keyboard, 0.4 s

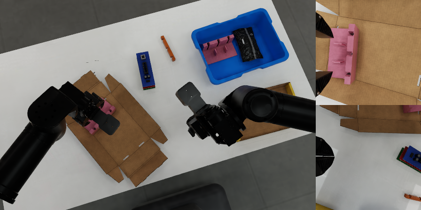R 111 871 159, -18 96 20, 75 1 66, 0. L -225 941 202, -5 100 6, -60 2 -80, 59. Camera 1024, 0 97 24, 100 0 0

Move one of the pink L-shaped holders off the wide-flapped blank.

R> d1 L> d4 f1 e1 z3
